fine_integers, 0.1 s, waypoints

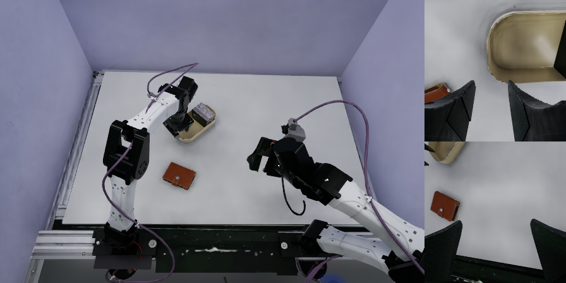R 219 -128 202, 75 26 -61, 2 -93 -37, 86. L 396 149 75, 24 16 -96, 69 -72 5, 41. Camera -165 54 957, 51 -3 -86, 1 -100 4
21902,-12794,20225,-25282,2029,-11523,8620,39583,14862,7524,-28206,-11537,-4469,4116

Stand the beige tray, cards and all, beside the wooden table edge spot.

21905,-12795,20227,-25281,2029,-11525,8620,40051,15339,5993,-28301,-11523,-4406,3968
